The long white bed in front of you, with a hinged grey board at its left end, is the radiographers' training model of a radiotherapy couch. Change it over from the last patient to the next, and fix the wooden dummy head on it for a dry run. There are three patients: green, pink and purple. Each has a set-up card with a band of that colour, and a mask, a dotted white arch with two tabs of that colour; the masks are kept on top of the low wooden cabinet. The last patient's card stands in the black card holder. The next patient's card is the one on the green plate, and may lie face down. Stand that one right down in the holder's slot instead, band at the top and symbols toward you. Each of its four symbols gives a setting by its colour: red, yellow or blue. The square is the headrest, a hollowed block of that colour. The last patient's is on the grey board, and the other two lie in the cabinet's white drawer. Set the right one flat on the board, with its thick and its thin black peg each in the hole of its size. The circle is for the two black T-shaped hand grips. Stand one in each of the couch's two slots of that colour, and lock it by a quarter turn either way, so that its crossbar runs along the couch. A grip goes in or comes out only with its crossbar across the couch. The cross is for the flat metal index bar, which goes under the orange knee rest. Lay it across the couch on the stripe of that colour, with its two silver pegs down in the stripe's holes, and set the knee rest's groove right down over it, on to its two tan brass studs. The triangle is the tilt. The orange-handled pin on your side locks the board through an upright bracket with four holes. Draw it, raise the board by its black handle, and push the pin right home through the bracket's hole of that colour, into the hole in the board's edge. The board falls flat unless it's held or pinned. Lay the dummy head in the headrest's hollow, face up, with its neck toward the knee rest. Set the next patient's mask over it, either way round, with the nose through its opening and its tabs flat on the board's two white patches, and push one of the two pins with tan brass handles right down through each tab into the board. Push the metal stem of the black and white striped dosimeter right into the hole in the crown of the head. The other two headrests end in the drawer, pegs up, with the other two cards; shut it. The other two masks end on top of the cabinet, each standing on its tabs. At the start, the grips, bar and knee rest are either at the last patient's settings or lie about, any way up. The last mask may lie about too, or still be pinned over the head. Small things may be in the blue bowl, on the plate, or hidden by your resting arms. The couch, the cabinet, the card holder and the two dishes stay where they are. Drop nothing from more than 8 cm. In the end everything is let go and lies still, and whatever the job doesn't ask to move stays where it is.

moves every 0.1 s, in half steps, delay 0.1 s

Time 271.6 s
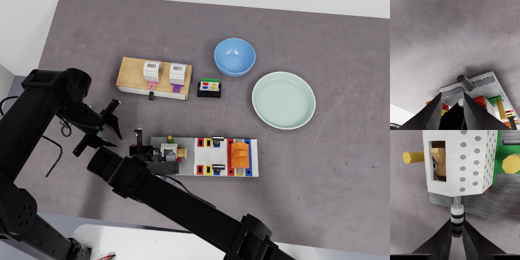C571 R467679293503587549497549413011 L447673298541588477553497585022

R514500501
R512500501
R510500499
R512500499
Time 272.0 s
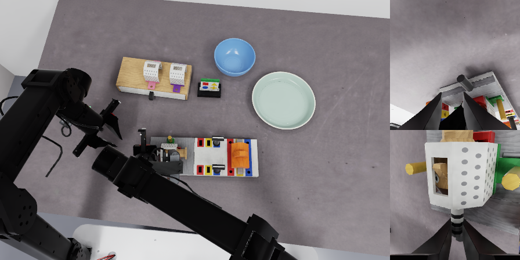C571 R470679293503587549497549413011 L447673298541588477553497585022

R510500499
R510500499
R512500499
R512500499
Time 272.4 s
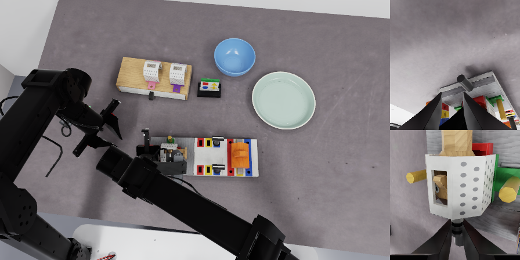C571 R472679293503587549497549413011 L447673298541588477553497585022

R504500500
hold
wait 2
R502500500498502502514 L508502497501484506509
R502500500498502502514 L518506496503470514509
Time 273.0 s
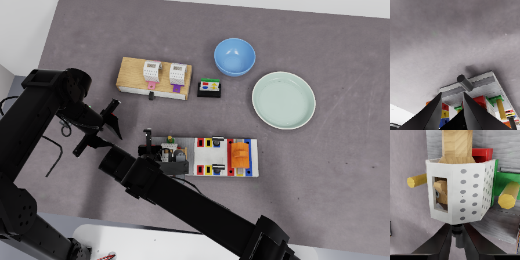C571 R473679293502587549497549413012 L448673298541588478552497585024

R502500500500500502510 L530510495506462518505
L536516497506458518500
R497476488 L534520499504456518500
R496454474 L532522501504456520500
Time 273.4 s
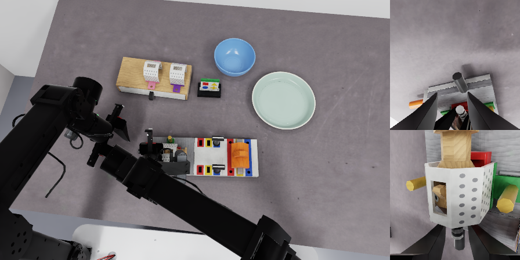C571 R473679293502587549497549413024 L454675295537592488533499595030

R498446472504486496500 L526526502506456520500
R500454478509470489500 L524530504506454520500
R507464483511462485500 L517528507505470514500
R507466483513460485500 L511526507503486506500
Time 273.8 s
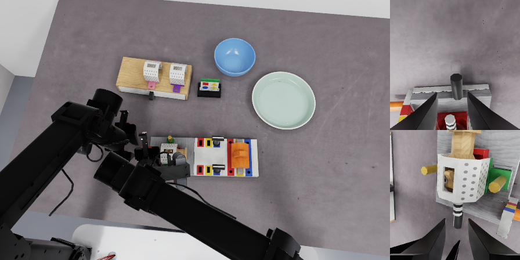C571 R473670288498586551508550414024 L459680294528596498508500600030

R506466479513460487508 L503516506502494504500
R506468477515460489508 L500510502
R506476477515460489500 L500504502
R506480479515462489500
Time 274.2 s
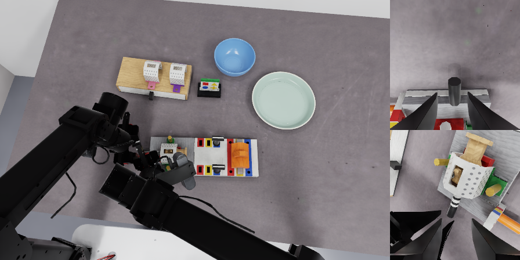C571 R474664283491583555533554423031 L460682295526596500504499600030

R508488475513462489500
R510494473513460489500 L498502502
R506502471513460489500
R502510474513460491500
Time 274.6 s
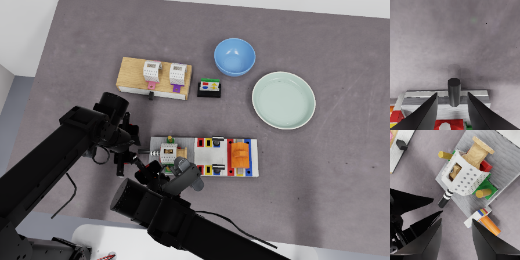C571 R477663278484581557555555437031 L460682295526597500504498600030

R498518476513458491500
R496520480513458491500
R492526483513460493500
R491530485511460493500
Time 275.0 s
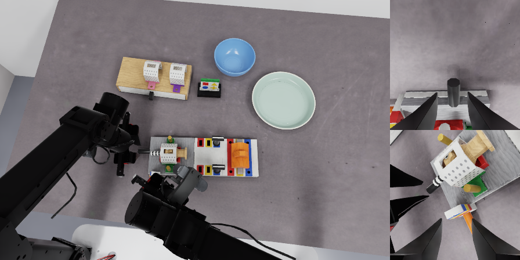C571 R478668272474578557575553460031 L460683295525597501504498600030

R489534489511458493500
R487532493513460493500
R488518499510474497500
R486514503510480499500
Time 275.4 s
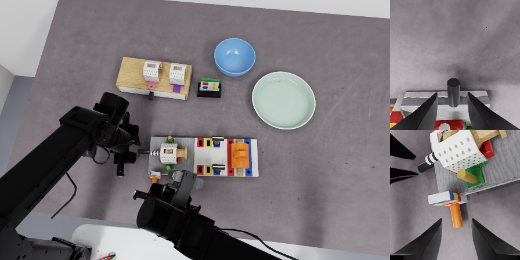C571 R477675270466578554585550481031 L460683295525597501504498600030

R488518503508480499500
R490520501506480497500
R490514501506484499500
R490510503506488499500
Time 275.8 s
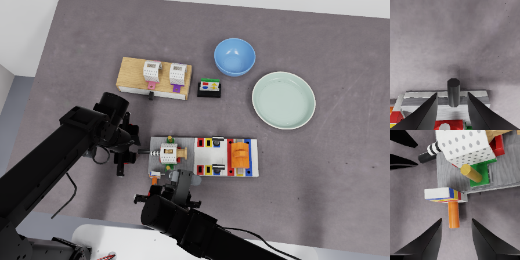C571 R476679270463577552587548491031 L460683295525597501504498600030

R490510503504492502500
R488508503
R486510503
R488506503
